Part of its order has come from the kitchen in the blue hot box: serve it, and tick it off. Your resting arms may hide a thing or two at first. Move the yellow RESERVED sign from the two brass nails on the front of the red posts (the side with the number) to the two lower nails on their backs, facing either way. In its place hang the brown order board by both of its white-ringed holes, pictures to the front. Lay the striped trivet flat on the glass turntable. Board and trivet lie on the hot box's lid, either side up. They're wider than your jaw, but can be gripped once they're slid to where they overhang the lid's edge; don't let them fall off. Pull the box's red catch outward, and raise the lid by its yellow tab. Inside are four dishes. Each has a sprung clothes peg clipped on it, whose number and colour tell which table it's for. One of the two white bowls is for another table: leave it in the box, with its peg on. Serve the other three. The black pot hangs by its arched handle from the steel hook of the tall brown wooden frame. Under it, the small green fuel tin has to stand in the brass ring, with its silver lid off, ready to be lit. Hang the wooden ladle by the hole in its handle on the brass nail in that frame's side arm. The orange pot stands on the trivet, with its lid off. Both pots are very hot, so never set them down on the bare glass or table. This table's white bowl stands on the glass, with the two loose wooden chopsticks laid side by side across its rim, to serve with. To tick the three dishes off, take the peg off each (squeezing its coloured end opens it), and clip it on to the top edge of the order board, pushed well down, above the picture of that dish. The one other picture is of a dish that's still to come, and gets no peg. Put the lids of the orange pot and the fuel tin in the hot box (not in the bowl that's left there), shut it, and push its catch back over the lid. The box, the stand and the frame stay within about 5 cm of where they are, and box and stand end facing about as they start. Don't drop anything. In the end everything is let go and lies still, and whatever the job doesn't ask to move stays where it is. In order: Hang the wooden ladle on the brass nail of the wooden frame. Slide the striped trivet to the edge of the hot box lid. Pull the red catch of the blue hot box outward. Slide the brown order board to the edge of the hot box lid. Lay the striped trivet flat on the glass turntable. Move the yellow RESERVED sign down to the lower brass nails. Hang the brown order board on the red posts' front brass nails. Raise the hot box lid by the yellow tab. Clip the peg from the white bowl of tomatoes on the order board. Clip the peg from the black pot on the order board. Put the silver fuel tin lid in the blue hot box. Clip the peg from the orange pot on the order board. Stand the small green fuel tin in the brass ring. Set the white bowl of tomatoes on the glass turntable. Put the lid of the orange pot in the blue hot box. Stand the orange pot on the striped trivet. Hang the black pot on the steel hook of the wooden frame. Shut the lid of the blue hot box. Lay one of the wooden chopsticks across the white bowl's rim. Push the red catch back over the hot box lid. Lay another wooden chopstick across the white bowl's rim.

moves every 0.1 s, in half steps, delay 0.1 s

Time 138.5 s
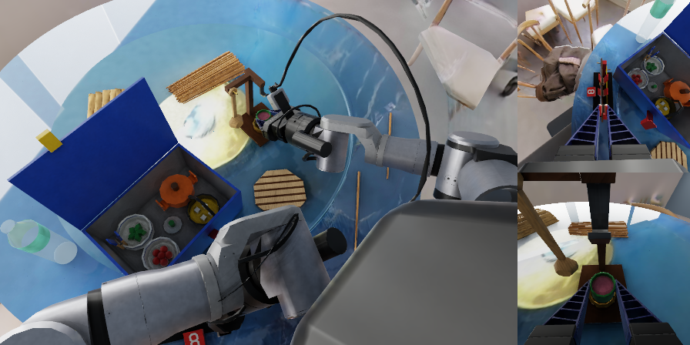C563 R502696396442546567576500565045e594634318 L472664263444582490478497598015e456584241

L493514501
L496504501
hold
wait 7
R500506500 L500508500497500500490
R500512500499498499490 L503518500
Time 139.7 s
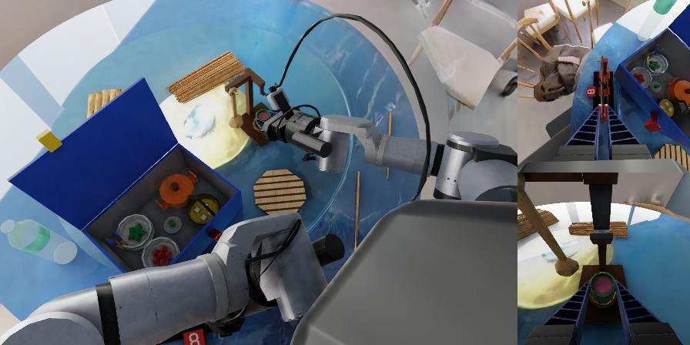C563 R502696396442546567576500565045e594634318 L472667263443582490478497598015e458581242

R503512503 L503524497e518488510
R503508506 L501524496e514490508
R500506506501502501490 L497520500
R497504506503500503490 L501524499
R500502506 L501514496
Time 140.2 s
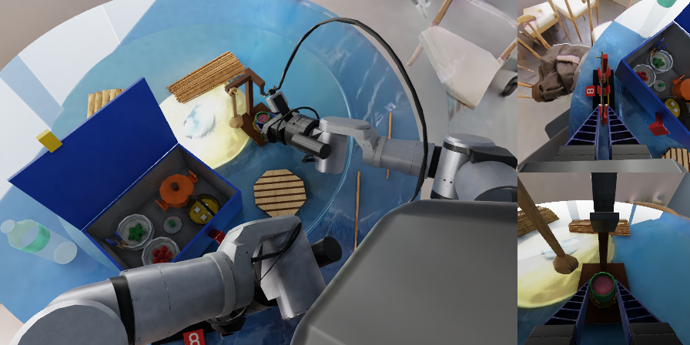C563 R501698396441546567575500566045e593636317 L472673263443582489478498598015e460581244

R503502503503502503490 L501506496
R504502501506502506490
R504506499506502506490
R506508500506502506490
R504510501507502507490
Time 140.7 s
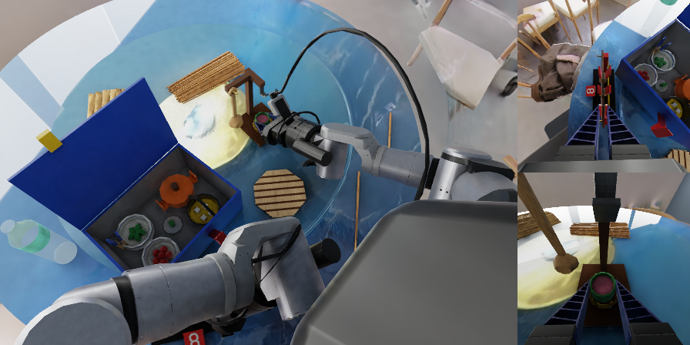C563 R501699396440541569575499566045e593640313 L472674263443582489478498598015e461582244

R504508501503502506490
R504506501
R503500503
R503500503
R503500503
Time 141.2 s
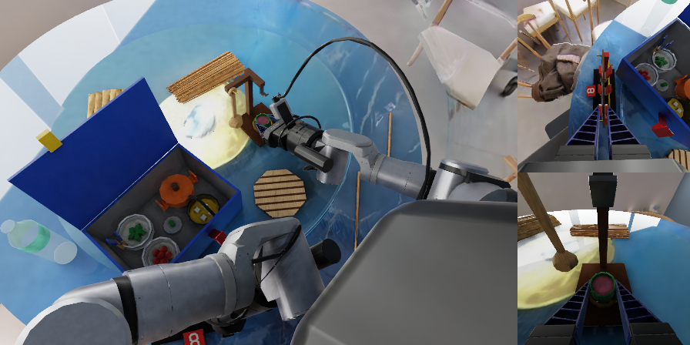C563 R501700396439537570575500566045e592643309 L472674263443582489478498598015e461582244

R503500503
R503500503
R503500503
R503500503
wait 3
R501500501500500500514 L500500500497500500519
R501500501500500500513 L500500500497500500519
R500498500500500500511 L499498501500500500513
hold
hold
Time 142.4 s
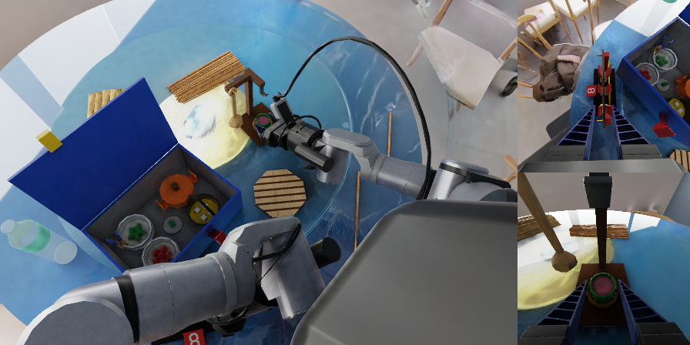C563 R502700396439537570576500566056e593643309 L472674263443582488478499598033e461582244

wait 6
R517488480 L503480500
R534476463 L507458501
R532470459 L500458503500504500500
R524468459499498501500 L492466503500508500500
R499468456496492504493 L475476500499516501500
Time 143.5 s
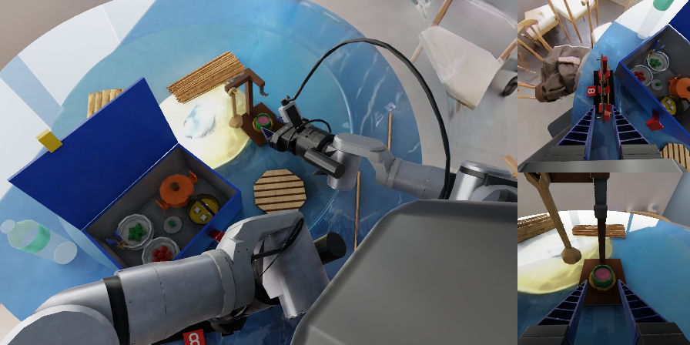C563 R508695388439538569575501566056e601640308 L472666263443582490481499598033e458577241

R477468455496488504493 L460484503500526503500e477466472
R446458435489480506482 L426490503500544503500e449464444
R431448417484474507485 L398490503500562503500
R419440411487470499483 L385500496499566504500
R416448408487472490490 L384508492497568503500
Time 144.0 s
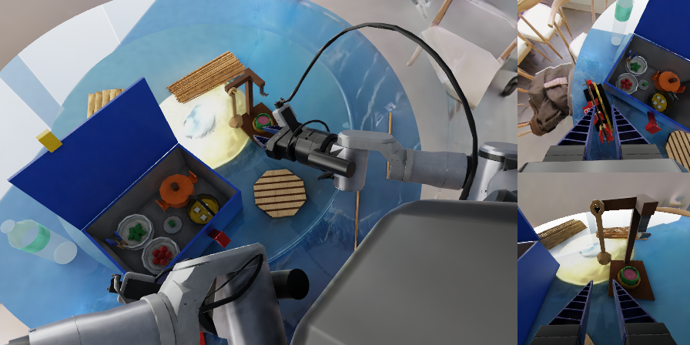C563 R497686373428542555564510576035e605632313 L454662266442580515521498598033e447570226

R414446408487472479492e445442572 L383512490497570503500e415526316
R414450405489474469500 L381514492499568501500e437540302
R411448408491474463500 L395516492500558500500
R409452407493474459500 L400510496501552501500
R407462407493474459500 L428510493499534501500e501518419
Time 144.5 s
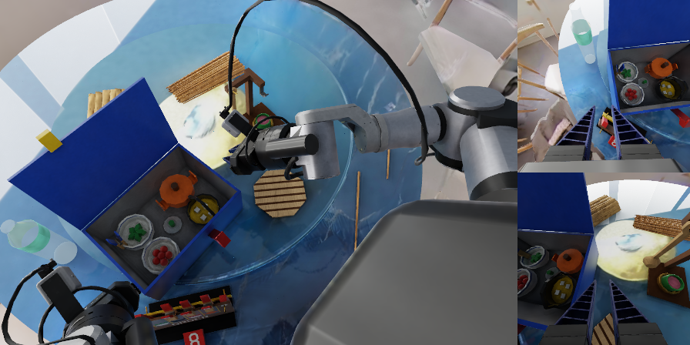C563 R477675348434568532548506587025e586618330 L426664267460579547576500565033e433572186

R408476405493474459500 L446508494501520501500e500524452
R415500407493476462500 L477506500501510499500
R419518405493478467500 L490504496
R429544410493480470500
R435558412494482475500 Le499514493
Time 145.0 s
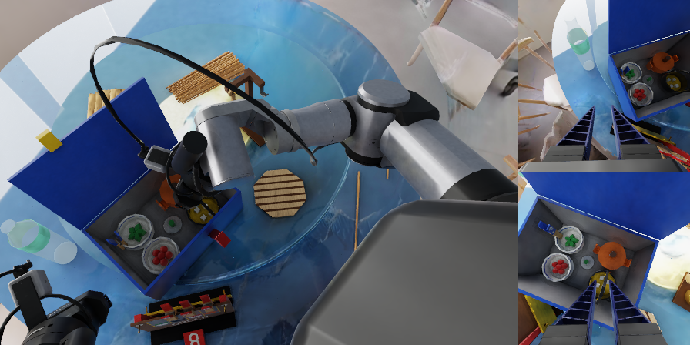C563 R454677319458590511526500597025e544614326 L418665267467579552584500554033e433575176

R446560424494484477500 Le499516493
R455556432496486479500 L500504497
R466540455497492486500 L499502496
R474526469499494493500 L499502496
R487512490
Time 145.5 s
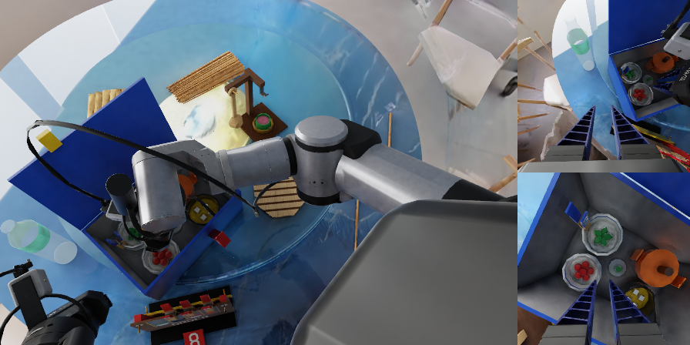C563 R444690304472596504515500599025e524615311 L418665267467579552584500554033e433576175

R496502496
hold
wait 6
R494520500
R492542500
R497550500
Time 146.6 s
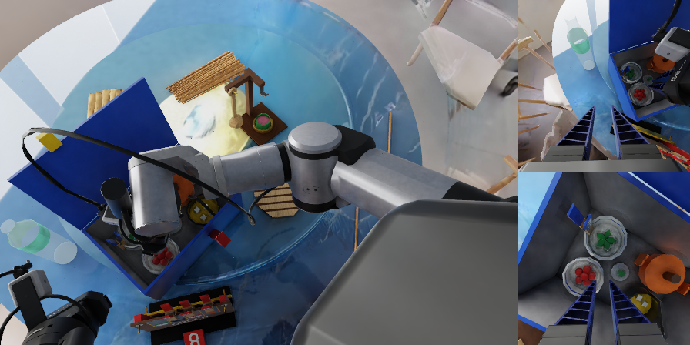C563 R442692303472596504514500599025e522615308 L418665267467579552584500554033e433576175

R499544501500498497500
R499526501500498497476
R503510500499500499476
R501502501500500500489
hold
